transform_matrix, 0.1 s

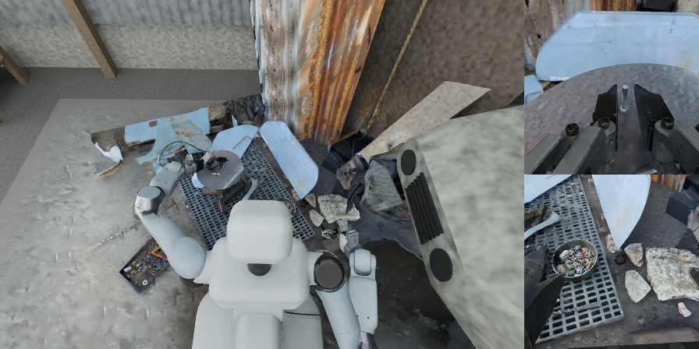R 300 -338 358, 78 20 -58, 25 -97 0, 101. L 678 206 330, 48 -81 -33, -86 -50 -1, 15. Camera -199 -7 1617, 52 0 -86, 1 -100 0
right matrix: 0.565 0.254 0.785 0.300 0.151 -0.967 0.205 -0.338 0.811 0.002 -0.585 0.358; gripper: 0.101
left matrix: 0.155 -0.863 0.480 0.678 -0.289 -0.505 -0.813 0.206 0.945 -0.013 -0.328 0.330; gripper: 0.015

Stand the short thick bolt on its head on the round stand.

left matrix: 0.160 -0.862 0.481 0.677 -0.291 -0.507 -0.811 0.208 0.943 -0.010 -0.332 0.329; gripper: 0.016
